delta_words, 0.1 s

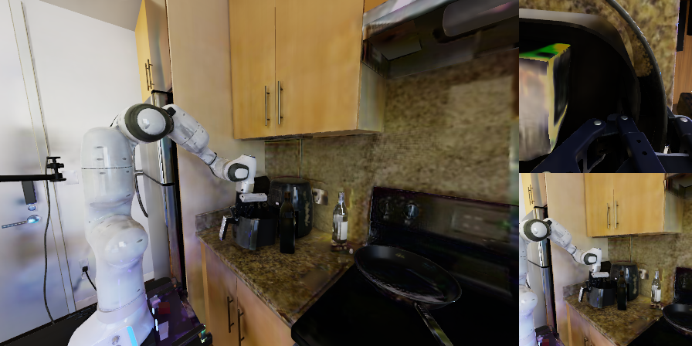R -105 386 870, -14 99 -4, -83 -14 -53, 29. Camera 528, 0 15 99, 100 2 0

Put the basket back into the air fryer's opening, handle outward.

R right 1 up 5 tipaway 1 tipright 1 close 29
